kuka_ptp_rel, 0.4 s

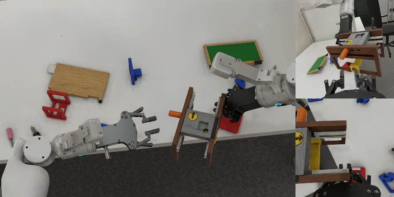R joints 76 40 -95 -69 53 29 43, 536 -126 132, 17 54 -83, 92 -40 -7, 9. L joints -44 23 58 -35 -52 -35 -71, 503 44 152, 14 -99 -4, -98 -14 -15, 21. Camera 193 89 1060, 38 -5 -92, -12 -99 0

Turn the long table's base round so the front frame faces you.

R: PTP_REL {A1 -5.78, A2 5.38, A3 6.85, A4 -12.29, A5 11.55, A6 11.35, A7 -24.04}
R: GRIP(0.0)
L: PTP_REL {A1 -1.39, A2 0.66, A3 4.89, A4 0.06, A5 -3.73, A6 -1.10, A7 0.96}
L: GRIP(21.6)
